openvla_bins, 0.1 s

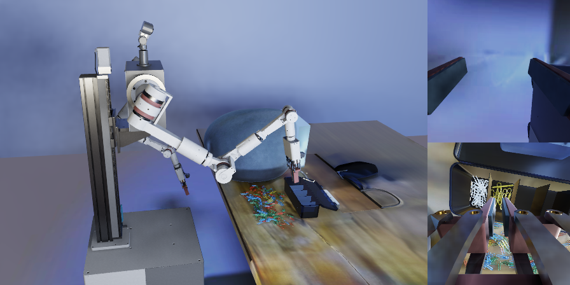R 357 158 1843, 17 91 38, 28 33 -90, 9. L -170 313 2668, 30 88 38, 18 34 -92, 78. Base. Camera 873, 0 -94 -34

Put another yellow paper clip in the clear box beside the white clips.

124 126 130 128 125 127 18 128 128 128 128 128 128 255 128 128 128
